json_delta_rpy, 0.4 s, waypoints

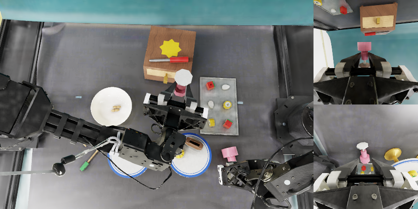R -138 -224 85, 20 3 -98, -10 99 1, 39. L 61 -54 197, 91 -22 -35, 23 97 -1, 21. Camera -173 1 787, 29 1 -96, 3 -100 -1

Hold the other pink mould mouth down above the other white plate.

{"right": {"position": {"x": 10.8, "y": -5.5, "z": -22.4}, "rotation": {"roll": 0.3, "pitch": -8.4, "yaw": 7.2}, "grip": 0.65}, "left": {"position": {"x": 143.6, "y": 44.0, "z": -7.7}, "rotation": {"roll": 0.4, "pitch": 0.1, "yaw": 13.9}, "grip": 0.00}}
